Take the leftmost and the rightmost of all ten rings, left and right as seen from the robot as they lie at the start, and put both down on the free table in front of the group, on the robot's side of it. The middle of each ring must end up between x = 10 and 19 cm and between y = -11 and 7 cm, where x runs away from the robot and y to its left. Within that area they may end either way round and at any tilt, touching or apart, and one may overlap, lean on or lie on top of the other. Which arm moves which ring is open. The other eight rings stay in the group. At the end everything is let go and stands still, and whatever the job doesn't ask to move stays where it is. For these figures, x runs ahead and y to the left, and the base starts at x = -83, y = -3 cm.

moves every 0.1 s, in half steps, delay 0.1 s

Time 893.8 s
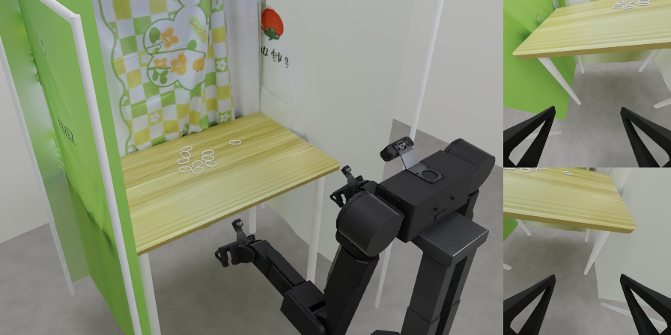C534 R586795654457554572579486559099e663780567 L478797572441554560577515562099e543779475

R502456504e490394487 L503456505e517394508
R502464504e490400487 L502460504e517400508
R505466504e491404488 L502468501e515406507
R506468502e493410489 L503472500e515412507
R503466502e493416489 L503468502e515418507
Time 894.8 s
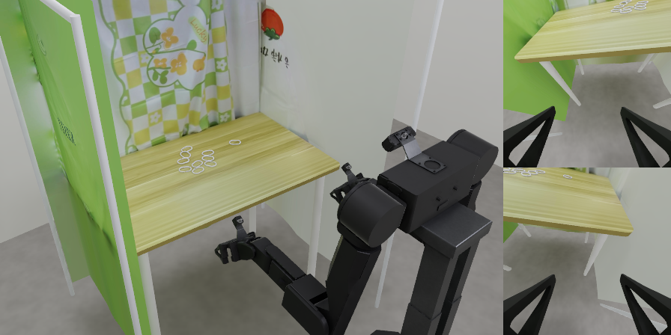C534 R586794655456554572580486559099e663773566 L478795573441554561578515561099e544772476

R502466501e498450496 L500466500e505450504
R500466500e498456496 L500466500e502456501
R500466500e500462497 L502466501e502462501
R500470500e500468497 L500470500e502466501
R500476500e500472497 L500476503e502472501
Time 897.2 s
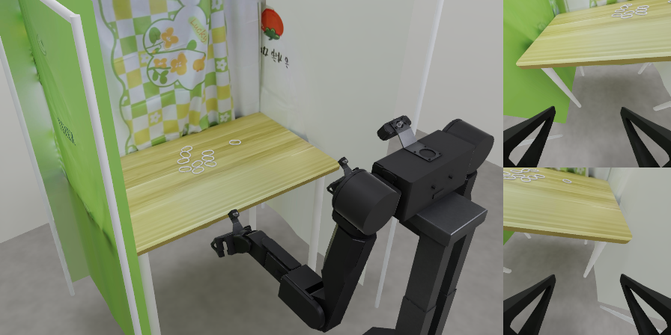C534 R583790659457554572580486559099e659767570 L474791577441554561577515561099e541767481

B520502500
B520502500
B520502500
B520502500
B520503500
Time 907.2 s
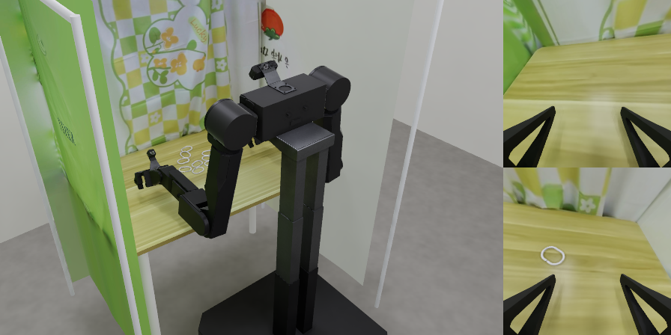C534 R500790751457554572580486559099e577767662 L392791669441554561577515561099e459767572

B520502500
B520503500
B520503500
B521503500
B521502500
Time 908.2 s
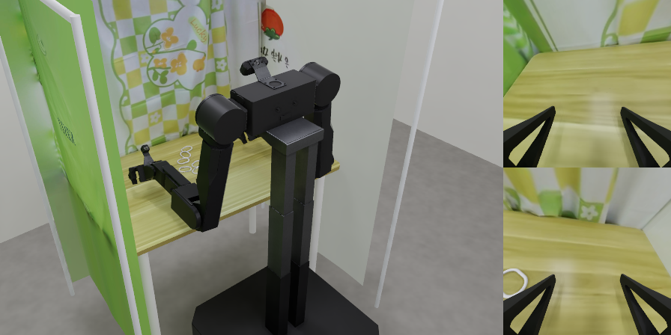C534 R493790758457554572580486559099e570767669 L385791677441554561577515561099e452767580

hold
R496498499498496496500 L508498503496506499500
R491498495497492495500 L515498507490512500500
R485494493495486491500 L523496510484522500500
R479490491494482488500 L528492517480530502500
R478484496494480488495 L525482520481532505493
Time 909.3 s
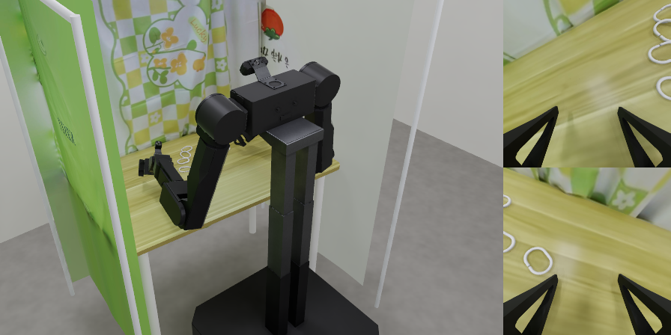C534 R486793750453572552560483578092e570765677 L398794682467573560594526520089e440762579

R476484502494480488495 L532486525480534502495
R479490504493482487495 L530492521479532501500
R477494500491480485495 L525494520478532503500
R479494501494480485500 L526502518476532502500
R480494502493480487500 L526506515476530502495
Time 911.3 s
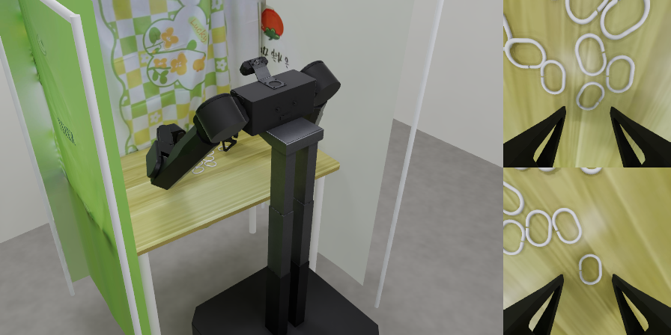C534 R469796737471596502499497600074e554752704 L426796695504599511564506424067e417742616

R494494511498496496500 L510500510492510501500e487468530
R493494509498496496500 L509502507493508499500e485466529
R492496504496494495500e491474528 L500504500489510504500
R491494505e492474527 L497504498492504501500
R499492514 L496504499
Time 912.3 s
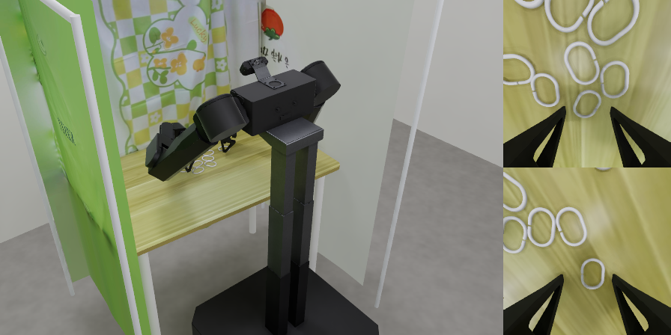C534 R468797737476597498492500600074e551748708 L428798697505600503557500418067e415737622

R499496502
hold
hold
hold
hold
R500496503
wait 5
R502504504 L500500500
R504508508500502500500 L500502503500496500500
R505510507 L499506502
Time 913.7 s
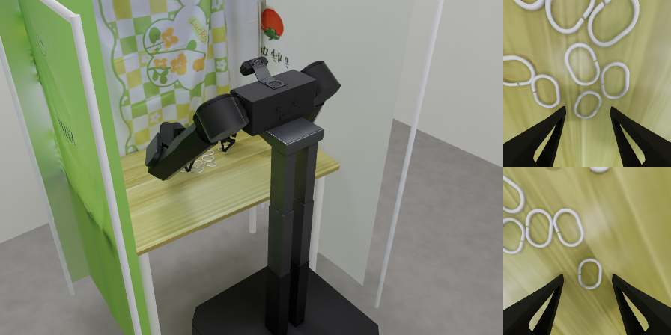C534 R468797738475597498493500600074e551748709 L428798697505600503557500418067e415737623

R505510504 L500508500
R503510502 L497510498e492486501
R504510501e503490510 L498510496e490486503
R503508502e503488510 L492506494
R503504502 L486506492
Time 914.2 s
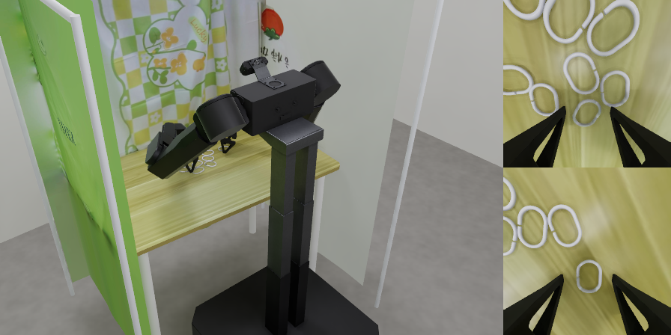C534 R468800738475597498493500600074e551747710 L431799698506600504557500418067e415736624

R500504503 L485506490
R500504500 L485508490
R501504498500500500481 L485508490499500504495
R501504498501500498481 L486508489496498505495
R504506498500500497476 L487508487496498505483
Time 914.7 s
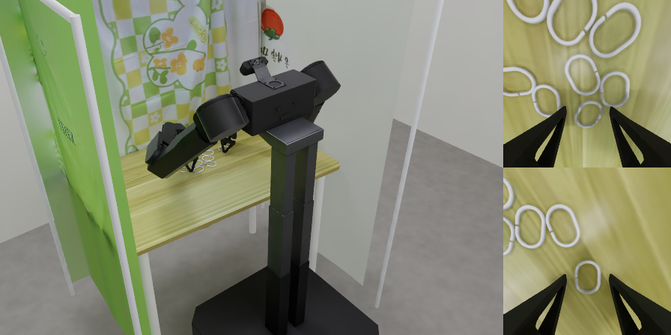C534 R468800739475597498493500600060e551746711 L430800699506600505557500418064e415736625

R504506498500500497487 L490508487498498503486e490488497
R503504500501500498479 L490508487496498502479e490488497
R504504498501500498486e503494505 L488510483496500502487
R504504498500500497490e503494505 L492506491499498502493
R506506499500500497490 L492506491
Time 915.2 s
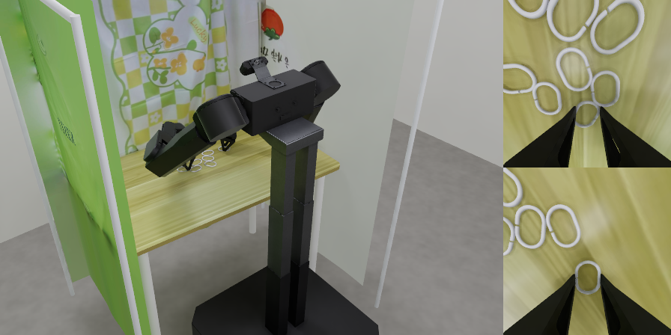C534 R468800739475597499493499600037e551746711 L429799699505600504557501418036e414734625

R506506499498502499491 L493506492
R506506499 L496506492
R506490499 L496490492498498499491
R506474499 L496474492498498499491
R501456493500500513490 L503460492509498489495
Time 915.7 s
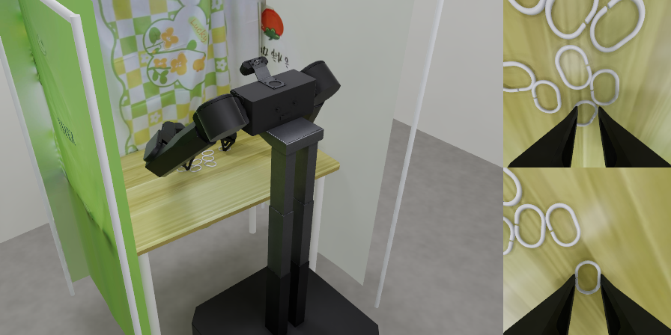C534 R468800738477597498494500600037e552746711 L429799698504600502557499418028e414734625

R492444484499498530490 L517448498519500479500
R497460485500498523490 L516464500514500485500
R504488488499500507490e520500498 L512486497506500495500e489492489
R499494492e506496502 L514494501e492492497
R499494494 L508494499
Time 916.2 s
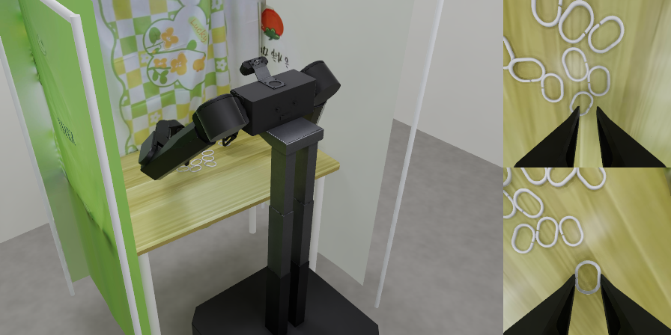C534 R468793738466594498495500600037e557746711 L429793697512599508559499419025e411733620

R497492495 L506492502
R495492494 L506492502
R495492494 L506494502
R497494495 L504496501
R498498496 L502496501
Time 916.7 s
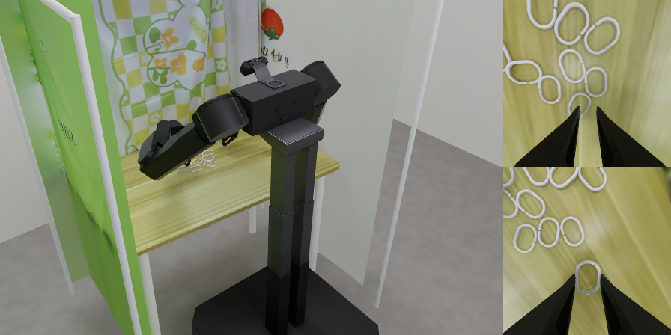C534 R468792737465594499494499600037e557746711 L430793696513599509558500419025e410733619

L500496500
hold
hold
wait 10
L499498502501492498500
L498498503504482498500
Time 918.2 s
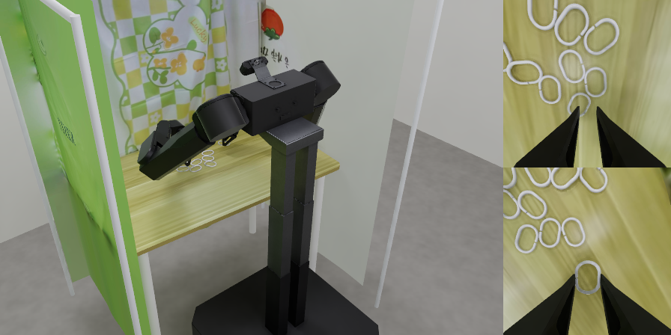C534 R468792737465594498494499600037e557746711 L430793697513599509559500419025e410733619

L496500499504472498509
L495504494505466497509
L501510488505466494510e501518466
L500510490504466495506e500514467
L496506492504468498509
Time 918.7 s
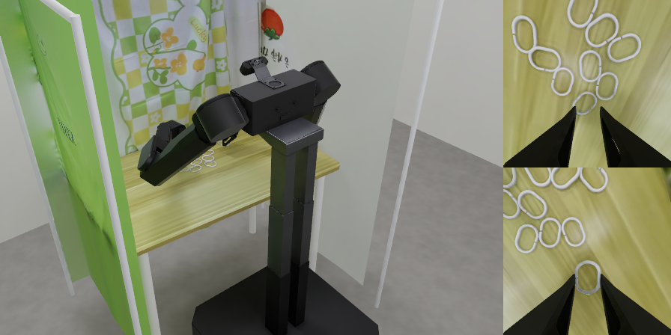C534 R468792737465594498494499600037e557746711 L427791699509598519581504442038e411737613

L505512491504466495507
L506516489504464495509
L501510493505464497506
L502508497506466495509e514520478
L504508498506466495506e514518483
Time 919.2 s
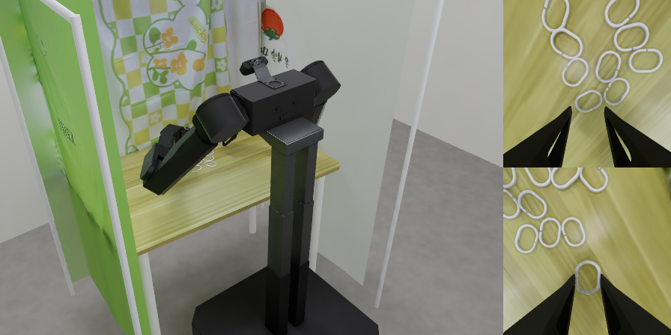C534 R468792737465594498494499600037e557746711 L425792699505597525595504469050e413742608

L506510495505468497509
L510518490504468495507
L509518492504464495509
L512510501506464495506
L516508502508468493508
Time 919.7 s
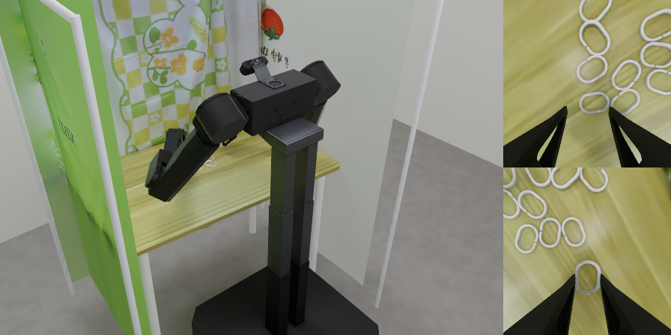C534 R468792737465594498494499600037e557746711 L423794698496595530600503502064e417746605

L511512499506470495506e526520495
L511512496504476495506e518514496
L511508496500486497500
L518510496500494497500
L518512496
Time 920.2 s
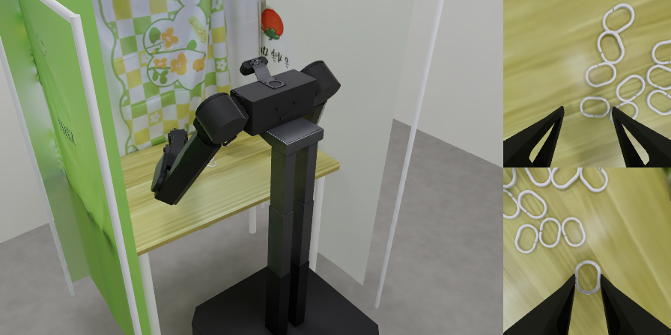C534 R468792737465594498494499600037e557746711 L422794699491594534597501524073e421750604

L514510495
L509510495
L509508495
L509508495
L510506497
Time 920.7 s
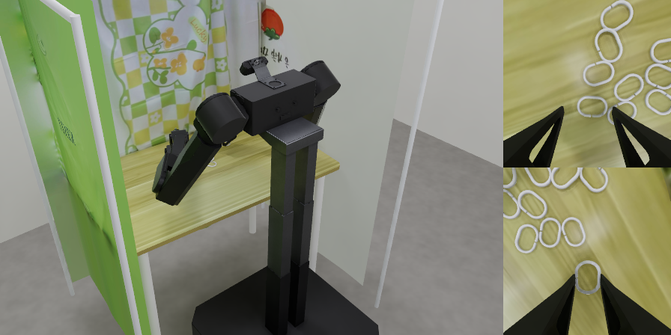C534 R468792737465594498494499600037e557746711 L424795698492594533597500524073e422751604

L504502498
hold
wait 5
L500498500494488498500
L500498500489478494500
L508496509487474490500
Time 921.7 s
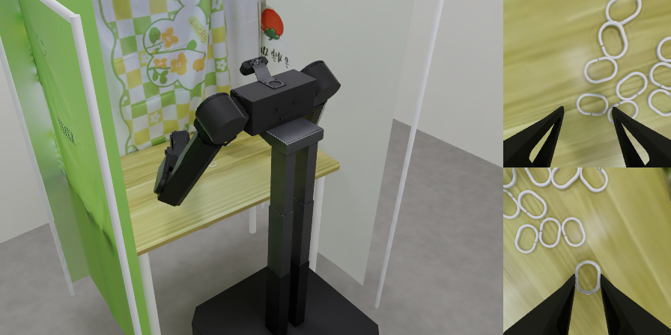C534 R468792737465594498494499600037e557746711 L424796697491595530595500530073e424751605

L502498507485470490500
L495502506483466492496
L490498510485466493500e495478549
L493496512483468492500e488472551
L489498507481470495500
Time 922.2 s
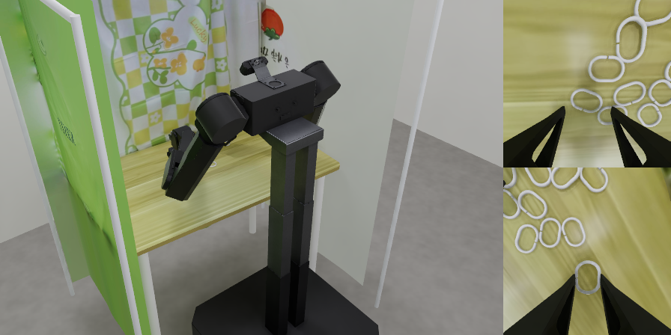C534 R468792737465594498494499600037e557746711 L426796697494599515582496557069e428752613

L494504508484474495500
L501506506487480495500
L491500505493488499500e484476523
L486496505e482478514
L486496502
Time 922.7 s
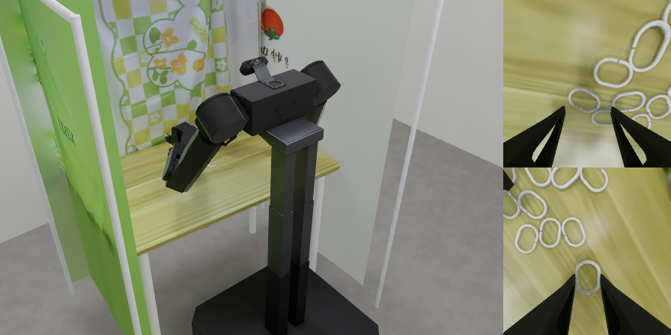C534 R468792737465594498494499600037e557746711 L428797698499600505571497571069e428749620

L482498496
L484498498
L486498499
L487498500
L492498501
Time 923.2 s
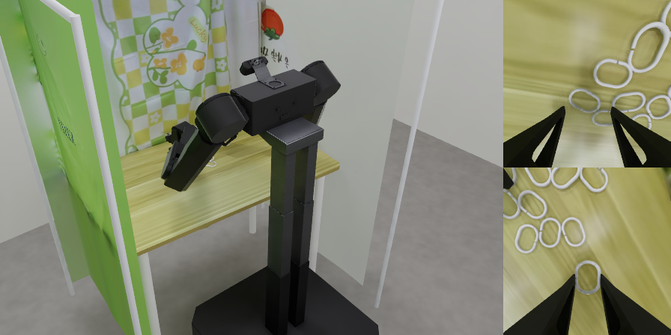C534 R468792737465594498494499600037e557746711 L427797698498600504571499570069e427748621

L496498499
hold
hold
hold
hold
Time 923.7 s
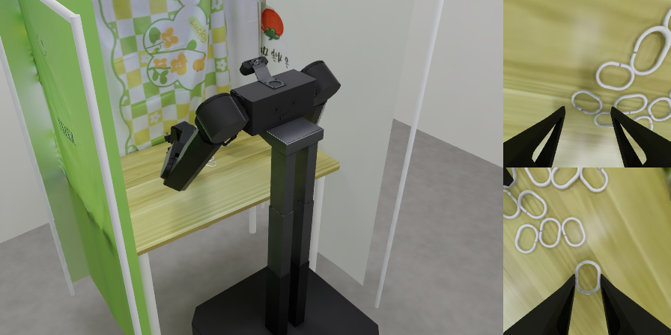C534 R468792737465594498494499600037e557746711 L426797698497600504571499571069e427748621

L497506500
L494512501
L497516498
L501514498e485484506
L506512499e481480508
L492504497
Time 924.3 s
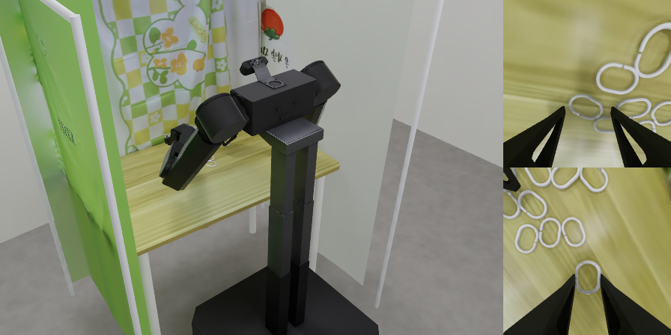C534 R468792737465594498494499600037e557746711 L426800698498600504571498571069e426747621

L498504499
L506508499
L507508498e487482507
L508506499e483478509
L505506497496504502500
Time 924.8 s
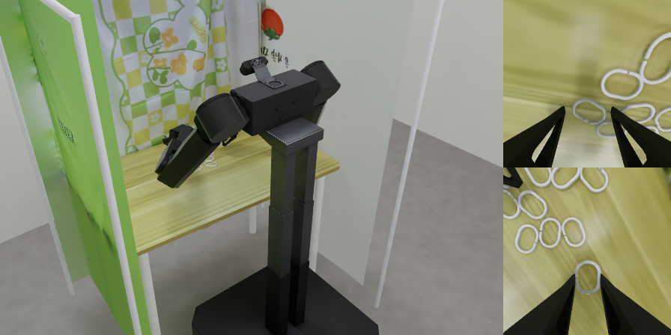C534 R468792737465594498494499600037e557746711 L424800698496600505570499572069e423744622

L508504499
L510504497498500496485
L510506497498500496485e489484507
L510506497500500497479e489486507
L507506495498504503487
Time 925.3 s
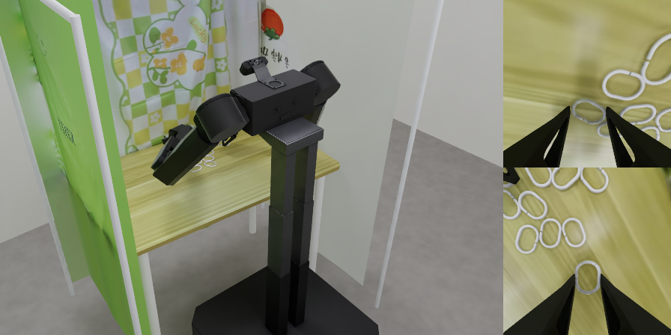C534 R467792737465594498493499600037e557746711 L423800698496600504569500572052e420741623

L510504497500502497492
L512504497500500497492
L510504497500498497492
L510488497500502497484
L510472497
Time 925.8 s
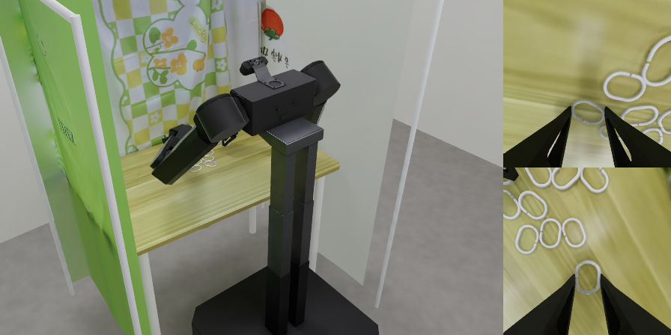C534 R467792737465594498493499600037e557746711 L423800698495600504570501571049e419740624

L510456497508502509490
L506440502521502519490e470476487
L506454502519504512490e473478489
L502472504508508506490
L493476512505502504490
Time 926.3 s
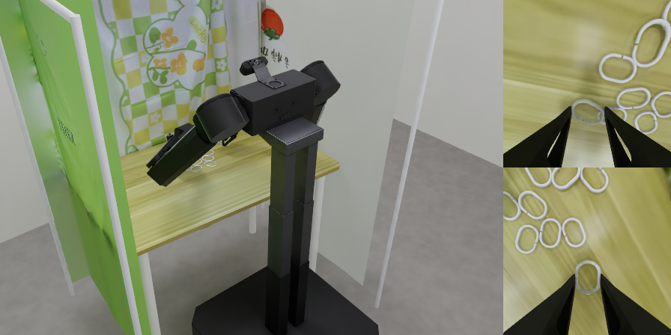C534 R467792737465594498493499600037e557746711 L427796695491599508570501571049e417739622

L489478511
L490478513
L490478513
L493482509
L496490502
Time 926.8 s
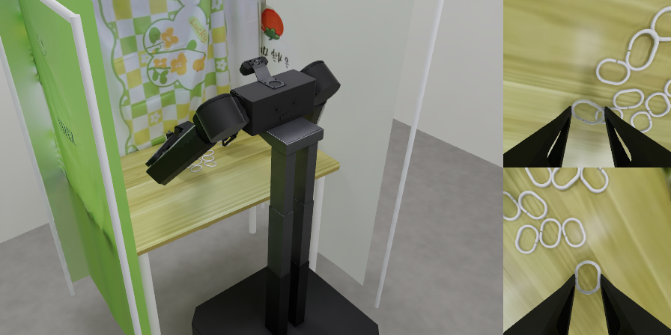C534 R467792737465594498493499600037e557746711 L427793697489599510571501571049e416738622

L497496498
hold
hold
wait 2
R508496471500502500490 L517496485503508500490
R513494441499506502490 L533494467504516501490
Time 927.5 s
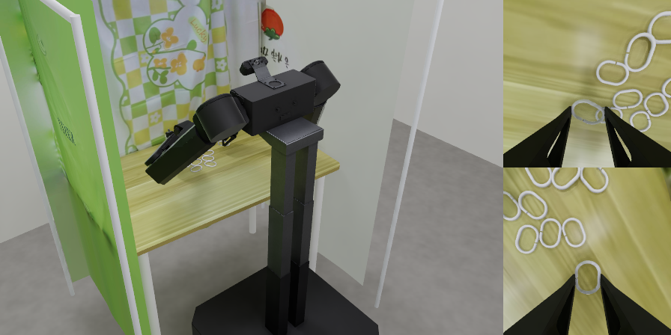C534 R468792737466594499495499600037e558747710 L426792697489599511571500570049e415737622

R508494441 L532496466504516501490
R508488445501502506490 L542506459503516500490e485496473
R508480448503508505490 L547506453503518502490e484492475
R507478432504506508490e536516470 L547498450503524505490
R510488419501504508490e535516469 L547494456506524502490
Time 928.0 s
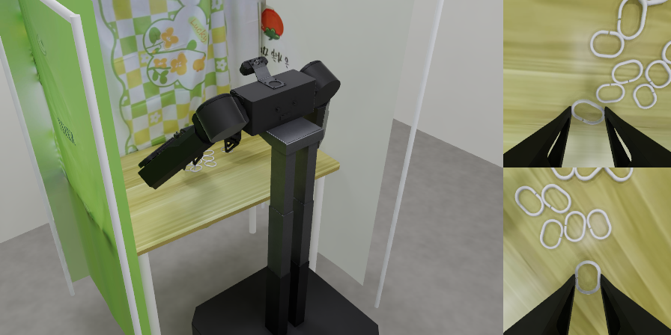C534 R472792722465594500501500600037e564753702 L434791689488598516580500560049e412737616

R512488420503500505490 L553502452504522501490
R518490428503504502490 L555508446503522500490
R514494424502504504490 L555510449503522500490e495502473
R509494421502504507490e524514463 L551508451506522502490e494500475
R507494414499502507490e521512463 L552508449503522500490
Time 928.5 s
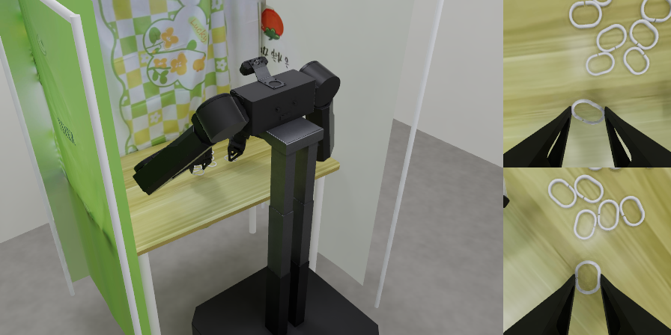C534 R476793703462593503509500600037e572758691 L445790678489596524591500542049e409737609

R509498423502500504490 L547512453503520500490
R508502441 L542520456503516500490
R501502447499502504490 L534520463500512500490
R498498458 L526516470500510500490
R499498466e506502489 L522512479502508501490
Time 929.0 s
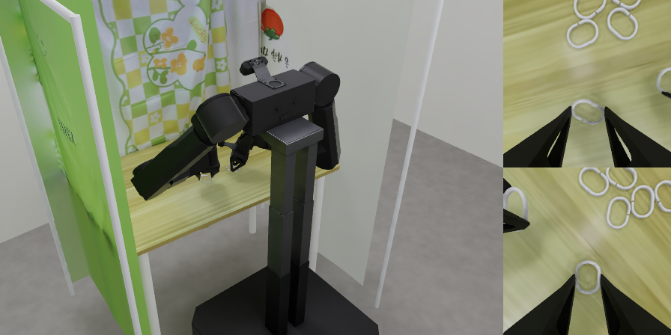C534 R479795690461592505511500599037e576761683 L452793671491596528595500531049e409738604

R497496478e503496502 L515512481
R500500487 L514514485
R499502494 L511514489
R504508495 L513518487
R506512492 L510520487
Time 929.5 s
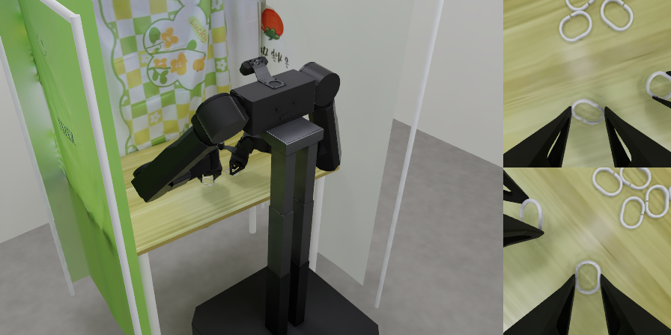C534 R478795685459591504511501599037e576762682 L454794669491595529596500529049e410739603

R505514491 L509520489
R505514491 L509520489
R504510495 L507516491
R504506498e504494508 L503514492
R503504502e503494510 L501512496
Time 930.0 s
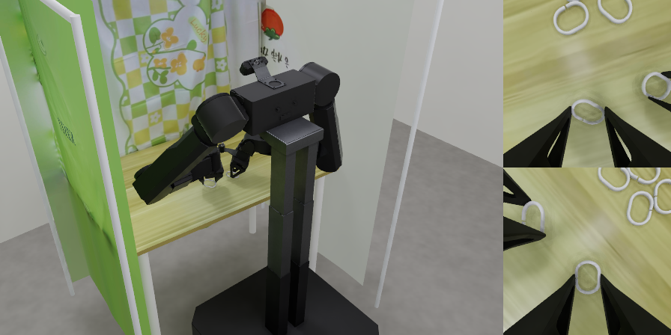C534 R479797683459591504511501599037e577762680 L456796668492595530596499528049e411741602

R502502504 L501512496
R503500510 L501512496
R501500511 L501512496
R501500508 L501508496
R501500506 L500504497
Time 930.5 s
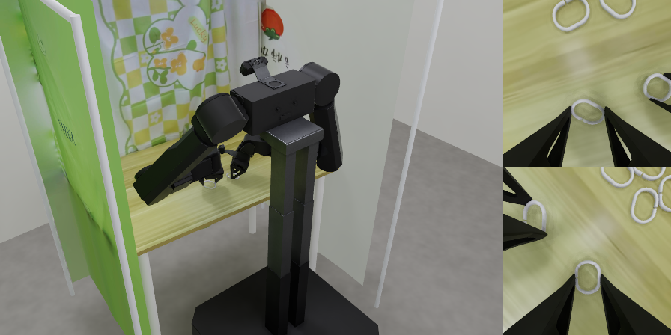C534 R479798683460592504511501599037e577762681 L456797667492595529596500528049e411741602

R499498504
R498496503
R499496504
R498496503
R499496502
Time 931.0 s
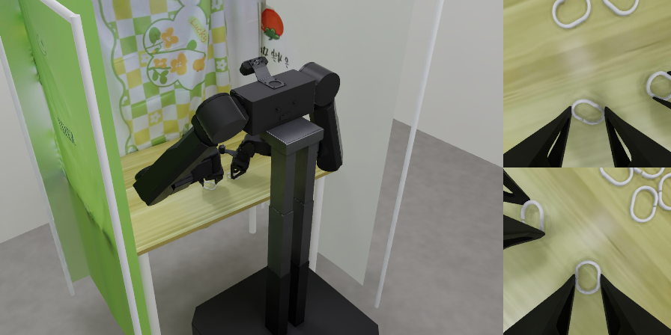C534 R479798683460592504511501599037e577762681 L456797667491595528596500529049e411741601

hold
hold
R500498500500502500518 L499498502500500500518
R500498500500502503518 L500498500500500500518
R498498499500500503513 L502498501500500500514
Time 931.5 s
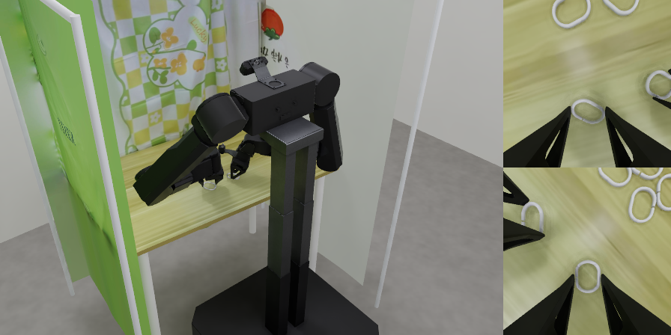C534 R479798683460591504511500599046e577762681 L456798667491595528596500529058e411741601

hold
hold
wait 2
R500482500500500503500 L499482502504500501500
R502468501502500507500 L499468502509500502500
R509446505504500518500 L497448490516502502500
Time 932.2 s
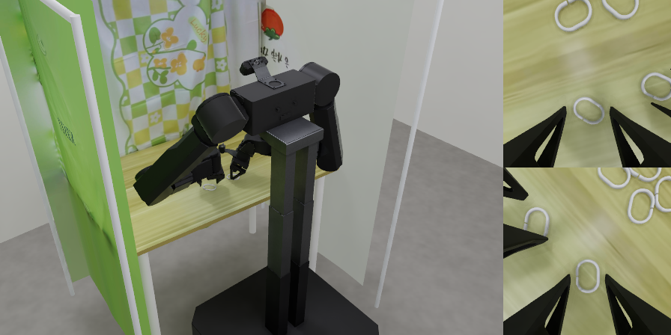C534 R479796683458591505511500599053e580761681 L455796667490595531595501530066e411741600

R521436506501500524500 L499432482520504503500
R537444511500502523500 L489438469520504503500
R539454512501502521500 L486448469520504503500
R523472506499500512500 L491468475510502500500
R511488496 L505488481
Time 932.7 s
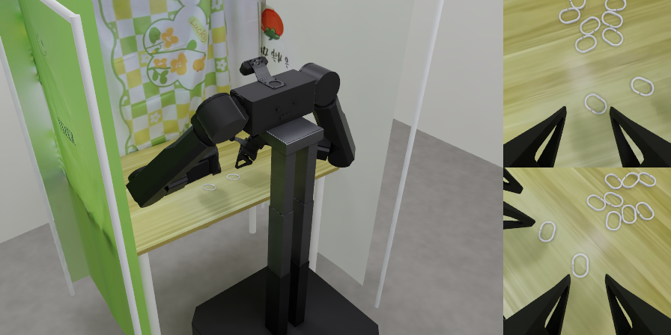C534 R485786687444583508512499599053e589757682 L451785664485588545596501529066e407738595

R498492496 L508492493
R497492495 L508492496
R497492495 L508492496
R497492495 L508492496
R498494496 L505494497
R498498496 L504496498
